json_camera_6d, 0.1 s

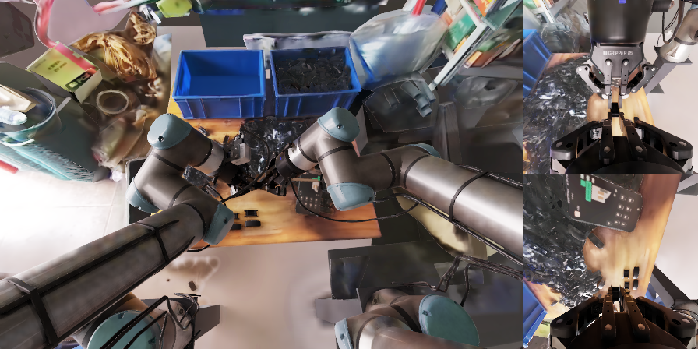R 10 28 704, -48 41 77, 3 89 -46, 18. L -29 29 702, 51 37 77, 3 89 -45, 18. Camera 768, 2 -46 -89
{"right": {"position": [0.010, 0.028, 0.704], "rotation": [0.877, 0.192, 0.440, 0.033, 0.890, -0.455], "gripper": 0.018}, "left": {"position": [-0.029, 0.029, 0.702], "rotation": [0.857, -0.260, -0.445, 0.033, 0.890, -0.455], "gripper": 0.018}}

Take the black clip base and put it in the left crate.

{"right": {"position": [0.010, 0.028, 0.704], "rotation": [0.876, 0.193, 0.442, 0.034, 0.890, -0.455], "gripper": 0.034}, "left": {"position": [-0.029, 0.029, 0.702], "rotation": [0.857, -0.259, -0.445, 0.033, 0.890, -0.454], "gripper": 0.000}}
